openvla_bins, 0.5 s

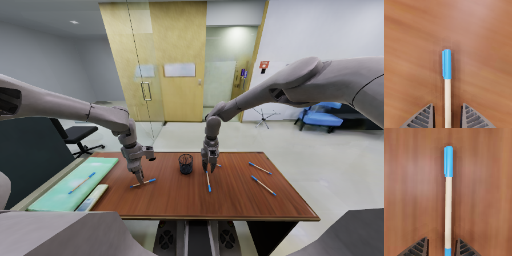R 103 265 690, 0 89 45, -100 0 2, 28. L -288 293 633, 0 89 46, 35 43 -83, 28. Base. Camera 590, -1 -89 -46

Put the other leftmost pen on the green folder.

128 135 132 128 128 128 64 130 137 133 128 128 128 64 128 128 128
